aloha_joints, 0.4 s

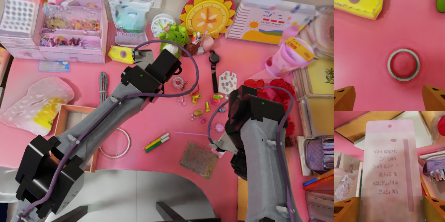R joints -16 94 72 -86 42 -65, 189 -389 169, -40 -58 -71, 83 -56 -1, 62. L joints -40 138 121 -52 -19 -42, 454 -91 71, 46 4 -89, 10 -100 1, 63. Camera 169 -63 755, 27 -14 -95, -4 -99 14
[-0.698, 2.415, 2.109, -0.911, -0.334, -0.740, 0.68, -0.273, 1.644, 1.265, -1.509, 0.732, -1.133, 0.66]

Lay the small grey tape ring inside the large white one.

[-0.723, 2.583, 2.324, -0.969, -0.422, -0.817, 0.69, -0.445, 1.683, 1.169, -1.530, 1.012, -1.089, 0.62]
